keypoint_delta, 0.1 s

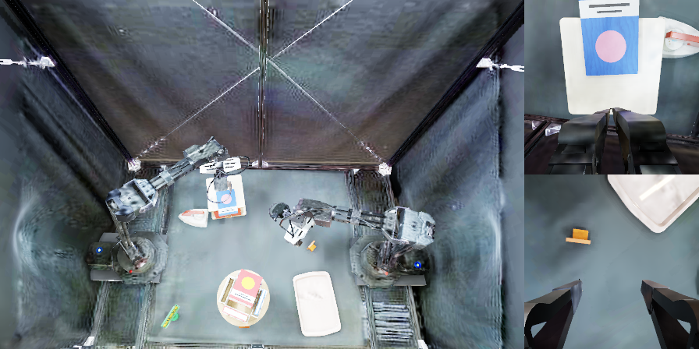R 167 1098 278, 8 97 -21, -59 -12 -80, 55. L -136 1078 519, 1 100 -3, -99 0 -15, 0. Camera 1256, 2 90 44, 100 -2 0

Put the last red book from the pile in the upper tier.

R506540518531490493519497490 L500500500500500500500500500
